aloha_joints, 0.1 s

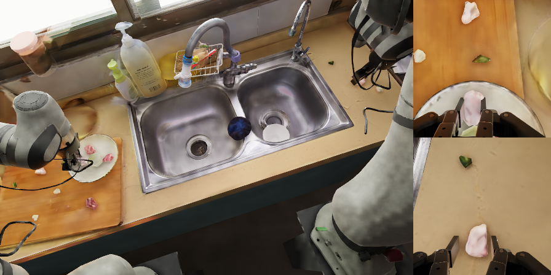R joints -5 28 -29 -130 55 153 -94, 438 -613 21, 20 5 -98, 23 -97 0, 47. L joints 14 14 0 -143 42 158 -104, 458 433 46, 5 27 -96, 98 -20 -1, 24. Camera -4 -2 807, 46 -2 -89, -28 -95 -12
[0.251, 0.243, 0.006, -2.502, 0.734, 2.758, -1.814, 0.28, -0.089, 0.493, -0.507, -2.273, 0.955, 2.666, -1.646, 0.53]

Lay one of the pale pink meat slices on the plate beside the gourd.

[0.241, 0.258, 0.012, -2.495, 0.748, 2.765, -1.833, 0.05, -0.095, 0.505, -0.498, -2.266, 0.967, 2.673, -1.654, 0.53]
